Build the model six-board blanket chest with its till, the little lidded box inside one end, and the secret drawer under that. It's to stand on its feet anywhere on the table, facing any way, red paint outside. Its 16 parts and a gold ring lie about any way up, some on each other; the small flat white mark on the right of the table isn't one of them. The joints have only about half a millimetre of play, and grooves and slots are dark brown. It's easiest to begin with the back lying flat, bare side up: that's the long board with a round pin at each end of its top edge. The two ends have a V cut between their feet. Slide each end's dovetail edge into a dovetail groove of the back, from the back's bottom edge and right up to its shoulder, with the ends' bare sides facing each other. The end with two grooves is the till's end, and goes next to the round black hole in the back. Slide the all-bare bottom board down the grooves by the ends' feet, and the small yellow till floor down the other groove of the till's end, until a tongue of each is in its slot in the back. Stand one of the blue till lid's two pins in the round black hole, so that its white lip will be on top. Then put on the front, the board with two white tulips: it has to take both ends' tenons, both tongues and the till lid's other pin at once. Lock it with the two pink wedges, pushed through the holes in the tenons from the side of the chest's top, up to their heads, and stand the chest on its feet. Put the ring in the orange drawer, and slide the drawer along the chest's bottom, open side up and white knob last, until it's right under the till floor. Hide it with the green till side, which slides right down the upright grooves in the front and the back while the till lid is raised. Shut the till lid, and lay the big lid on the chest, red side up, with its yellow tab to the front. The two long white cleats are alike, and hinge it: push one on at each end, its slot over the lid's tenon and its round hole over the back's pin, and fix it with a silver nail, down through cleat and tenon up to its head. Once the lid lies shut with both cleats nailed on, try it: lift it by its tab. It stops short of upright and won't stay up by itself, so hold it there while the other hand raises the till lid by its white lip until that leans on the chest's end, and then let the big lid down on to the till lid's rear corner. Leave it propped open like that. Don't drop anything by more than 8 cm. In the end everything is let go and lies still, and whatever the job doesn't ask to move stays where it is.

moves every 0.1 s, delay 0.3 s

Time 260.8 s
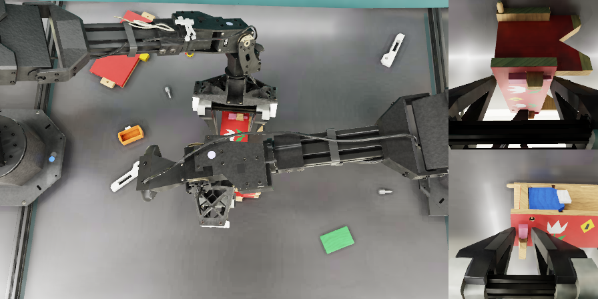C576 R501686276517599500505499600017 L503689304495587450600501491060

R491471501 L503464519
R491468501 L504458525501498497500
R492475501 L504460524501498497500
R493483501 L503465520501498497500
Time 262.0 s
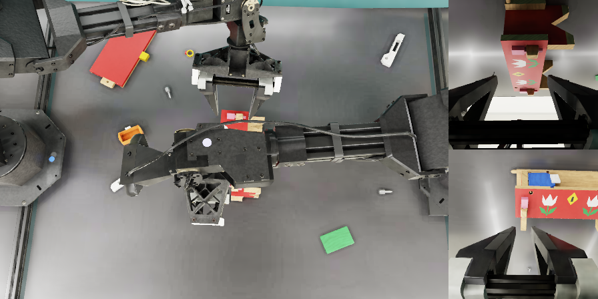C576 R498669276516599500505499600017 L504676311493586449600502490057

R506502501 L498505515508498497500
R512502502 L495514528516496496500
R526501503 L489521543524496495500
R536497505 L484523551529497495500
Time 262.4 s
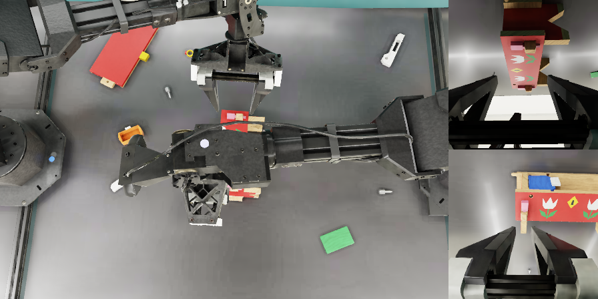C576 R498671276516599500505499600017 L504673312497587451600499492057

R539499504500500503500 L479521562536501492500
R538501504 L475518570541505491500
R530502503 L474507571545513488500
R523501502 L473499569547519487500
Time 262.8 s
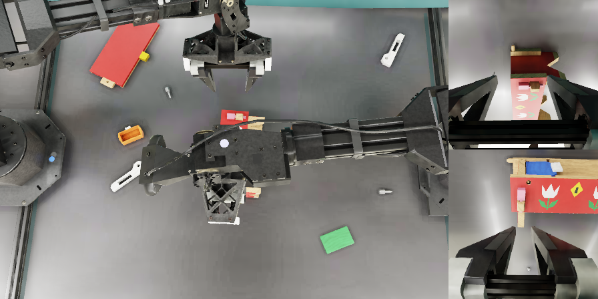C576 R506673277516599500505499600017 L501679327506598479600493496057

R513500501 L478489551545528486500
R508498500 L482486533543534487500
R505498500 L487487502537541489500
R504497501 L489491479531546490500
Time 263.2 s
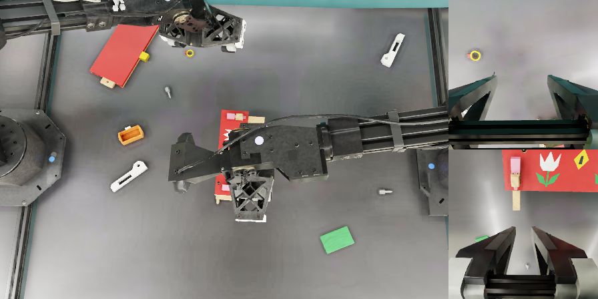C576 R515675278515599500506499600017 L493679352525592529595483475057

R503497500 L486501451523551492500
R504497500 L481510433518553495500
R503498500 L478520422511550498500
R501498500 L476528416506548500500
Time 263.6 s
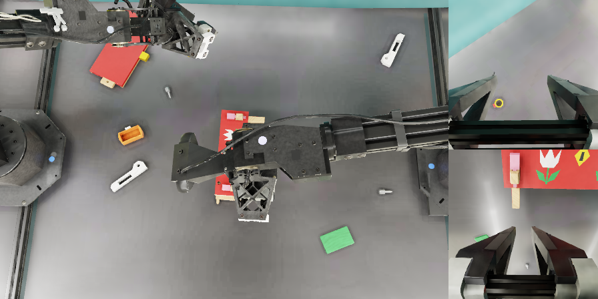C576 R516675278515599500506499600017 L489672353559567545568488428057

L482537414500546500500
L488541415496546499500
L499544424493542495500
L507544431490538491500
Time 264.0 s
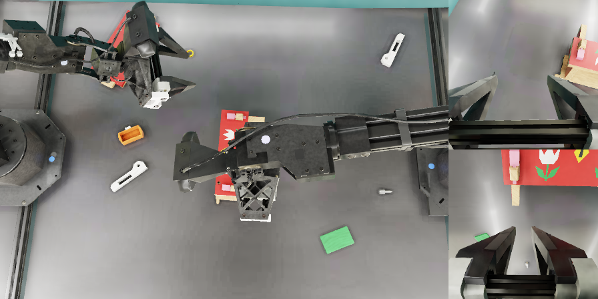C576 R516674278514599500506500600017 L483674328582557511514499401057

L510539441489531486500
L510533448489526482500
L508526461491517482500
L506522469492511483500
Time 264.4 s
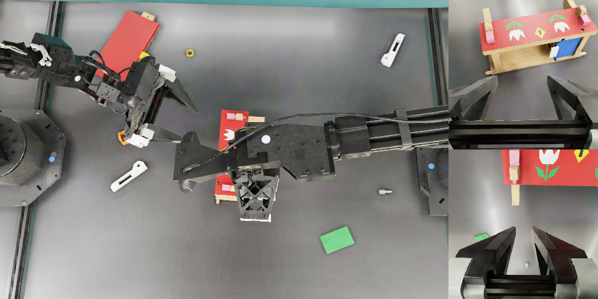C576 R516674278514599500506500600017 L483683307583549472470498405057

L507518476494506491500
L508516479495503497500
L504513484497502501500
L498512489498502502500
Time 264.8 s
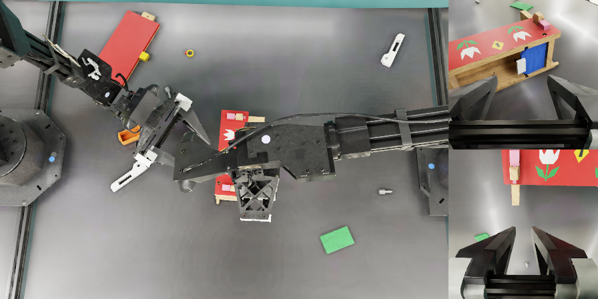C576 R516674278514599500505500600017 L488690293582524449447502415057

L495511493498501503500
L494511494498501503500
L494511493498501503500
L494511493498501503500
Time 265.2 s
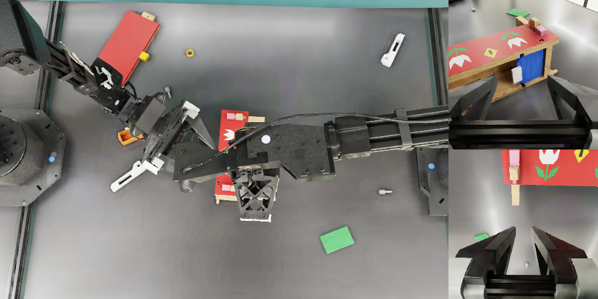C576 R516674278514599500505500600017 L491691290582521447446503416057

L495508493
L495505495
L496504497
L497502498
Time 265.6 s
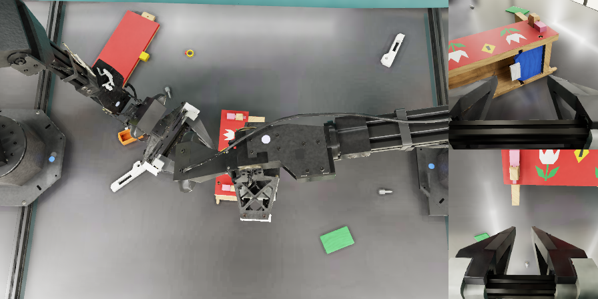C576 R516674278514599500505500600017 L491693290582521447446501416057

L499501499
L500500499
hold
hold
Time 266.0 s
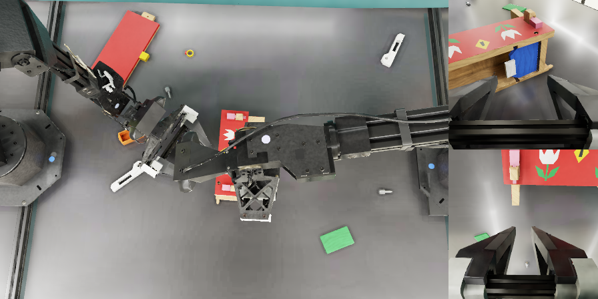C576 R516674278514599500505500600017 L490694289582522447445500416057

hold
L503501498
L507502495
L510503493
L512503492
L512502495
L511501496
L508501496
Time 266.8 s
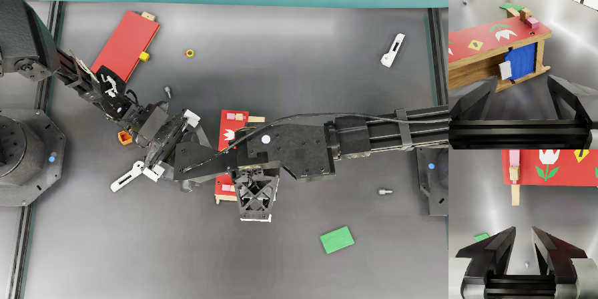C576 R516674278514599500505500600017 L491695286581522446445499417057

L506499497
L505499498
L504498500
L504499501
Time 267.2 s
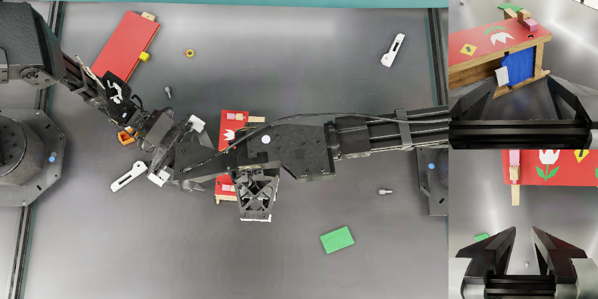C576 R516674278514599500505500600017 L493696284581522446445499417057

L504499502
L501498500501495500500
L498498498502491501500
L494497493502488503500
L492493490503485504500
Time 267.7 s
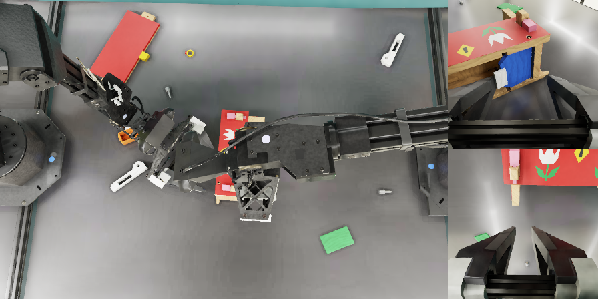C576 R516674278514599500505500600017 L494696284581523446445499416057

L489493487503486506500
L487492487503489506500
L491494493502493504500
L493495494501496502500
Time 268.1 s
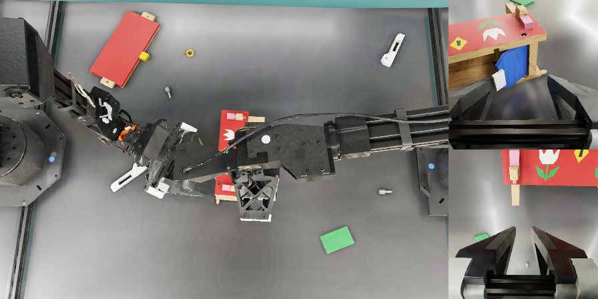C576 R516674278514599500505500600017 L492696281587528460459499409057

L493496494
L493495492
L495495492
L496495495
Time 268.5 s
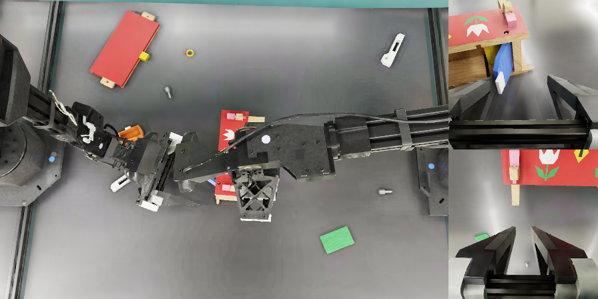C576 R516674278514599500505500600017 L488696278588534468466499406057

L499494494
L499495494
L498495492
L498495494
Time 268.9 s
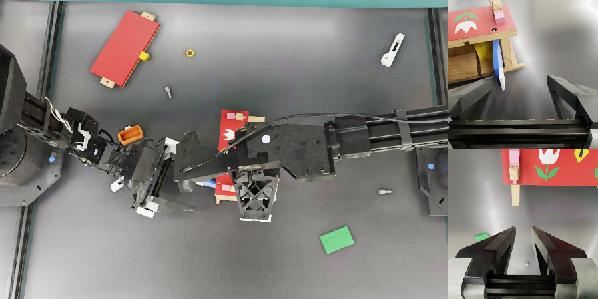C576 R516674278514599500505500600017 L486696275588535468467499406057

L500495497
L501494499
L501494500
L500495499
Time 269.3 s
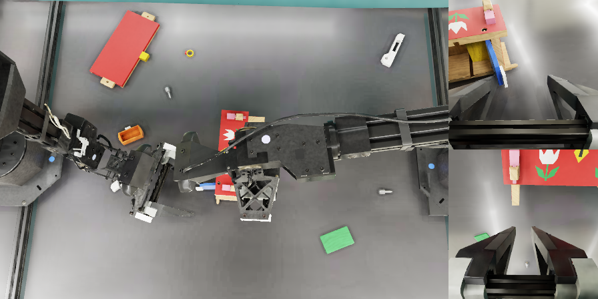C576 R516674278514599500505500600017 L486696273588535468466499406057

L500495500
L500496500
L500498500
hold
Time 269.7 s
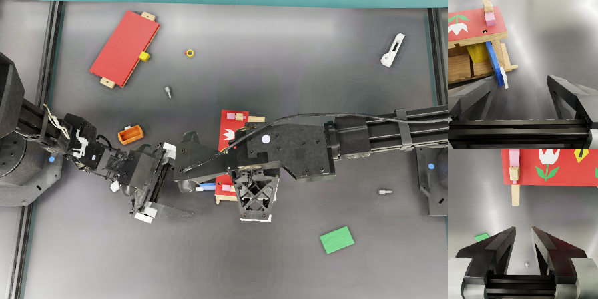C576 R516674278514599500505500600017 L486695273588535469467500406057

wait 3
L496499503
L492497507
L484494510501499500471
L479492514501499500471
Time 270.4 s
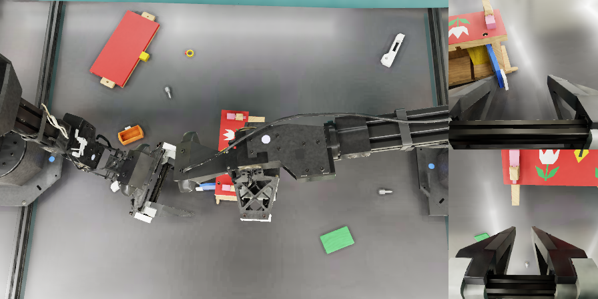C576 R516674278514599500505500600017 L485695273588534468466500406057

L473491514500499501484
L470490515
L474491512
L478494509
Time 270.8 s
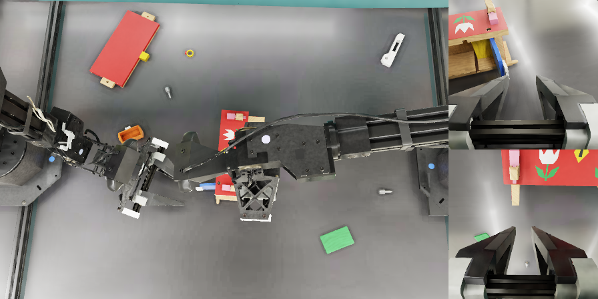C576 R516674278514599500505500600017 L481693275588534468466501406030

L487498505
L494501503
L499502502
L500502503
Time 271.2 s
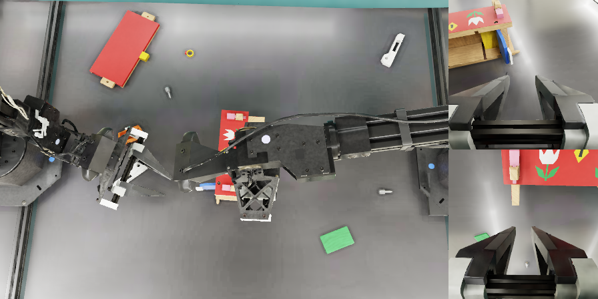C576 R516674278514599500505500600017 L471689278588534468466501406029

L507496516499494499500
L514491529499490497500
L525488546500485495500
L534487557500483493500
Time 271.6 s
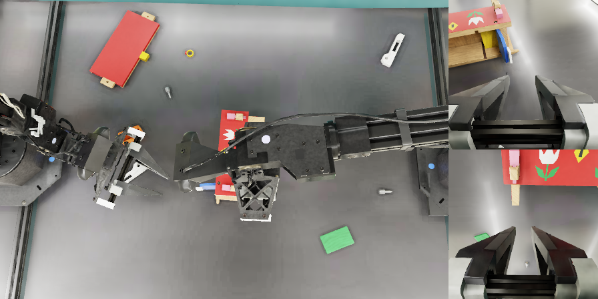C576 R516674278514599500505500600017 L470688279589534468466501406029

L540499562499485495500
L541513562499488497500
L535522553498492499500
L530525543498495500500
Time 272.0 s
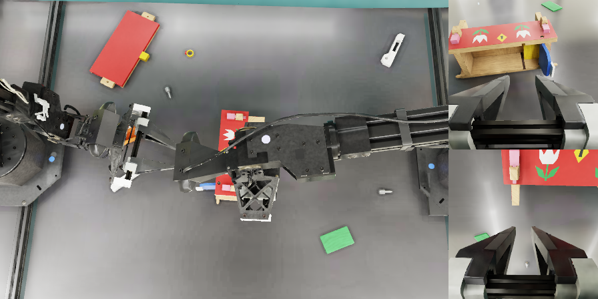C576 R516674278514599500505500600017 L477684291594529481480503402029

L525519526498497500500
L522513513
L515507504
L509504500
